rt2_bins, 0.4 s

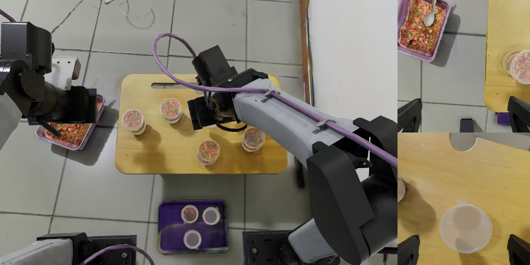R 321 -65 64, 24 11 -96, 22 -97 -5, 75. L 295 234 159, 25 1 -97, 1 -100 -1, 75. Camera 58 -12 717, 31 -2 -95, -3 -100 1

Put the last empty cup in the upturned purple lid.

0 128 128 128 127 127 128 40 128 128 128 128 128 128 41
